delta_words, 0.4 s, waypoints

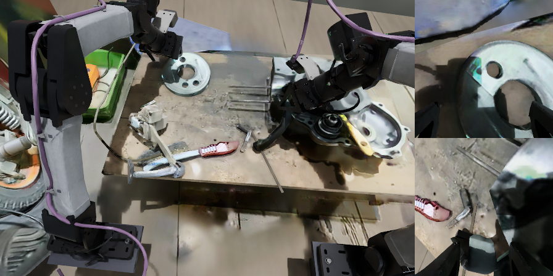R 182 491 357, -51 84 21, 80 37 47, 40. L -146 528 604, 21 84 50, 94 -3 -34, 74. Camera 618, -4 88 47, 100 4 0

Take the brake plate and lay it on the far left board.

R left 2 down 2 tipaway 0 close 1 L left 34 down 9 near 64 tipnear 14 cw 16 tipleft 12 close 16
